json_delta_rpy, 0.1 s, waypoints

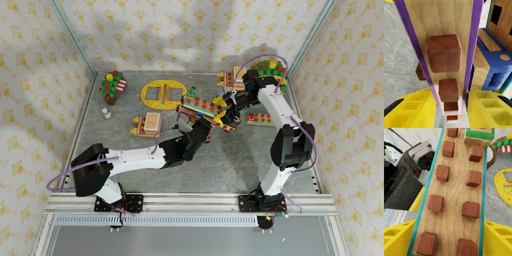R 310 -100 246, -12 89 -44, 98 5 -17, 68. L 276 -51 214, 87 -38 -32, 16 -39 91, 31. Camera -165 3 954, 49 -1 -87, 0 -100 1

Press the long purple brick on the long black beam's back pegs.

{"right": {"rotation": {"roll": -0.1, "pitch": 0.0, "yaw": -0.1}, "grip": 0.62}, "left": {"position": {"x": 0.0, "y": 2.0, "z": 0.0}, "grip": 0.00}}
